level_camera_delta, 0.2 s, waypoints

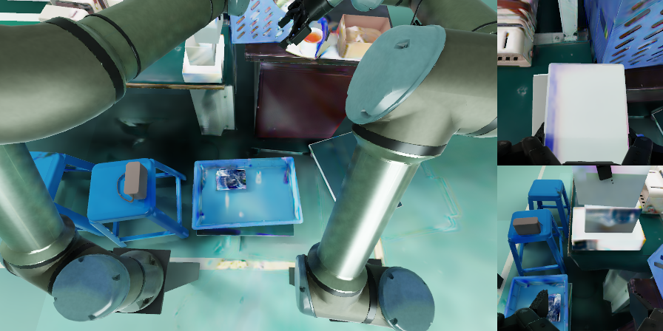R 115 549 678, -64 77 0, 0 0 100, 88. L -117 511 715, 3 94 34, 100 0 -8, 74. Camera 1522, 2 92 38, 100 -2 0

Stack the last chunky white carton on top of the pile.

R500500500 L461502535501491500484
